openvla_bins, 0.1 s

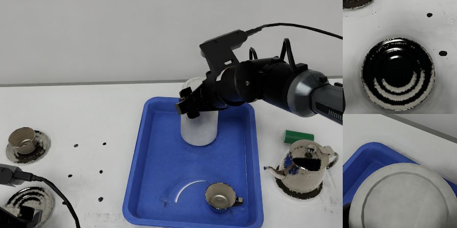R 59 -38 699, -34 3 94, 87 -37 32, 75. L -280 166 604, 14 11 98, 98 13 -16, 99. Camera 620, -3 -68 -73

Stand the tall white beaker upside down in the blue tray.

128 128 128 128 128 128 154 128 128 131 128 128 129 255
